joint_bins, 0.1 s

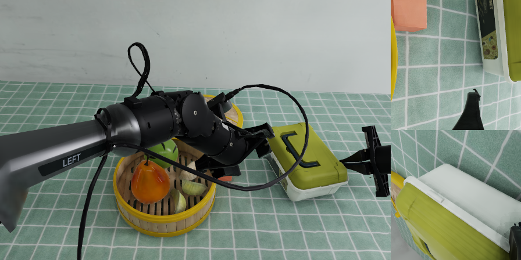R joints -23 120 -77 61 56 5, 456 -316 55, 44 60 -66, -74 -17 -65, 0. L joints -40 113 -92 -27 35 -31, 379 -88 138, 31 -60 -74, 4 -77 64, 61. Camera 27 18 530, 74 0 -67, 2 -100 2

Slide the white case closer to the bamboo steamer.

128 128 128 128 128 128 0 126 133 123 128 128 120 154
